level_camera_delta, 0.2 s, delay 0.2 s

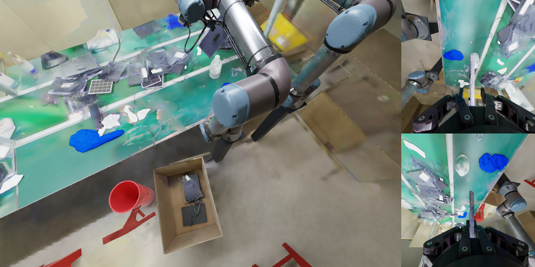R 137 516 861, -62 61 -48, 61 0 -79, 12. L 45 490 787, 48 79 37, -61 0 79, 49. Camera 1728, 0 93 38, 100 0 0

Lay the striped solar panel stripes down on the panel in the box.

R500500500500500500488 L494491496500500500499
